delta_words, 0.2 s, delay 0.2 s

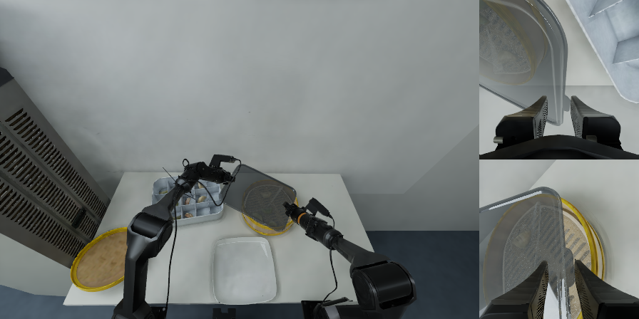R 248 792 449, -9 72 68, 77 49 -41, 28. L -27 748 578, 49 76 42, -85 32 42, 28. Camera 897, 2 73 68, 100 -3 0

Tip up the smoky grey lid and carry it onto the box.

R left 49 up 30 away 21 tipaway 1 ccw 7 tipleft 2 close 1 L left 39 down 7 near 11 tipnear 2 ccw 4 tipright 1 close 1
